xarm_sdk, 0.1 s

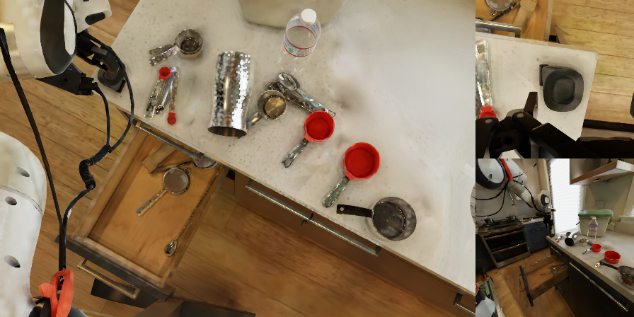R 654 182 88, -1 1 -100, 13 99 0, 84. Camera 384 -175 884, 19 4 -98, 23 -97 1
arm.set_servo_cartesian([653.7, 181.8, 88.5, 179.8, -0.9, 172.4])
arm.set_gripper_position(845)

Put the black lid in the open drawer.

arm.set_servo_cartesian([676.4, 185.3, 84.2, 180.2, 0.0, 171.4])
